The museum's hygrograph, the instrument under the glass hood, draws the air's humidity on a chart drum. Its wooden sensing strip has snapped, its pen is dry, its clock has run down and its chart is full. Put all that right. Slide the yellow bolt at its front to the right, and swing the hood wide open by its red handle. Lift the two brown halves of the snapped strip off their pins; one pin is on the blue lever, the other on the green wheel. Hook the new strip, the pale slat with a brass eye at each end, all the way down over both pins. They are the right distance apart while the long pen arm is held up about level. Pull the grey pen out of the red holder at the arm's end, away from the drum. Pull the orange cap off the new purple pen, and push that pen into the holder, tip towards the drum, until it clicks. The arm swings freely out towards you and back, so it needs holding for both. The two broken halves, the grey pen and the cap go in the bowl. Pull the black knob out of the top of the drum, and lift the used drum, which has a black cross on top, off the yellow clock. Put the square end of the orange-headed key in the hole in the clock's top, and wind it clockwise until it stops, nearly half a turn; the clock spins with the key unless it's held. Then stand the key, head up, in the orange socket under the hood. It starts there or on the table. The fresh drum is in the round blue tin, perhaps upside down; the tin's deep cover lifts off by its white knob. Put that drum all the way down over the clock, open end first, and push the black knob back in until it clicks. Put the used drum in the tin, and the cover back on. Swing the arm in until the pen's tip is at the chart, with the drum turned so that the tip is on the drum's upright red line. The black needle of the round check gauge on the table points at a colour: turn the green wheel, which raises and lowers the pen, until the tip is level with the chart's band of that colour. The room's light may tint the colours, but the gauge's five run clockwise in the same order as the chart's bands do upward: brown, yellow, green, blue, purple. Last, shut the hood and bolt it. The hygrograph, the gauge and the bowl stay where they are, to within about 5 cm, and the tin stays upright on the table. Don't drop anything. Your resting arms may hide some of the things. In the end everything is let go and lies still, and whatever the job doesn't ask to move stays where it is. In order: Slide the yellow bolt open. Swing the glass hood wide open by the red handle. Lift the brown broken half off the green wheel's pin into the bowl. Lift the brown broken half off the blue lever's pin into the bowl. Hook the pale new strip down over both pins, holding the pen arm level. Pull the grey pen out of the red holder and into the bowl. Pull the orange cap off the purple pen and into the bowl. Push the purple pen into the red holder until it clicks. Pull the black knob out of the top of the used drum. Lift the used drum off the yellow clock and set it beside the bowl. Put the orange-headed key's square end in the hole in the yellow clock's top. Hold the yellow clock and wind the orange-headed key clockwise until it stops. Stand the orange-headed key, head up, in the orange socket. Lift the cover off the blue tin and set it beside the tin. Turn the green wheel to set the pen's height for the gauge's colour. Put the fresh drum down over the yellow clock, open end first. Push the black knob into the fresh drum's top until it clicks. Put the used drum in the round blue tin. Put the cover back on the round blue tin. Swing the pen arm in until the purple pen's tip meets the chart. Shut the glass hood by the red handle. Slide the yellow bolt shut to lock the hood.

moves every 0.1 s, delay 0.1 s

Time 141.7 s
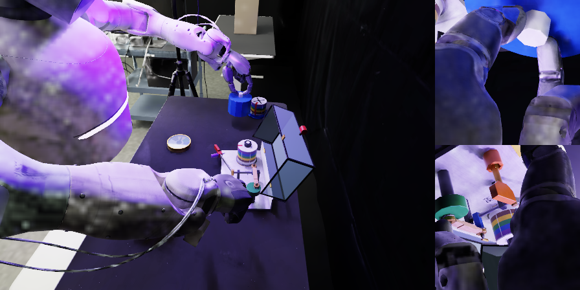C539 R505636352502596528403509476078e426551292 L525626489506598480596500527015e422568523

L538487534499494500490
L539493535499494499490
L534500530500495499490
L529506526500496500490
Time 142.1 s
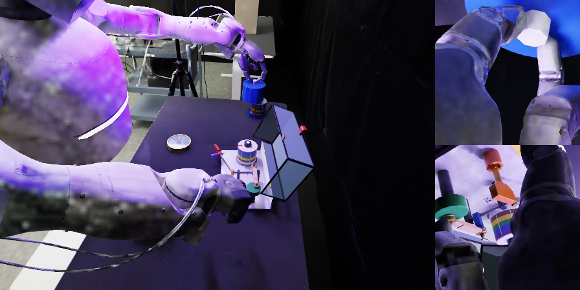C539 R505636352502596528403509476078e426551292 L540623505508598481593499536015e430572517

L519510515
L510511506
L504506502
hold
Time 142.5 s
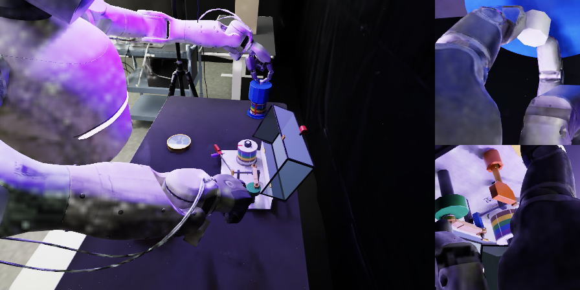C539 R505636352502596528403509476078e426551292 L546627509508598481593500537015e437574513

hold
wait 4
L499502500500499498490
L498505499500498496490
L499517500
